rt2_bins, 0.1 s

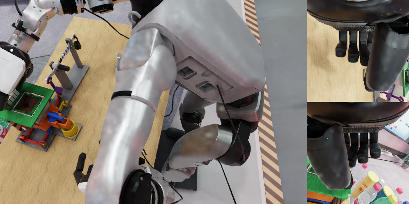R 395 107 334, 33 0 -94, 9 100 3, 42, tips 6 81 206, -10 176 199, -14 79 131, -32 79 122, -51 87 115. L 139 200 279, 56 -83 -7, -71 -52 48, 58, tips -53 -78 190, -71 -189 184, -50 -79 119, -66 -78 108, -83 -83 96. Camera -54 359 879, 8 -48 -87, -99 -17 0

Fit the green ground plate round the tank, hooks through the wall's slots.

0 128 128 128 128 128 128 255 128 128 128 128 128 128 128 128 128 128 128 128 128 128 128 128 128 128 128 128 128 104 128 128 128 128 128 128 128 128 128 128 128 128 128 128 128
